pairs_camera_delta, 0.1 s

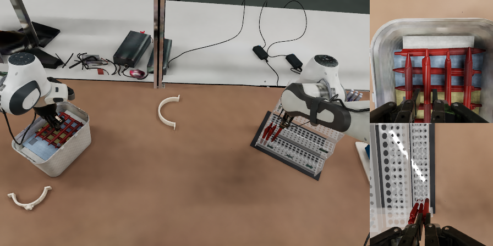R 390 8 1129, -8 57 82, -49 69 -53, 8. L -502 12 1100, -9 57 82, 85 47 -23, 22. Camera 1097, 9 -57 -82

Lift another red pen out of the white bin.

R: position x=-1 y=-4 z=+2 rotation rx=+0.3 ry=+0.0 rz=+0.1 grip=-8 | L: position x=+0 y=+2 z=+1 rotation rx=+0.2 ry=-0.1 rz=+0.0 grip=-1
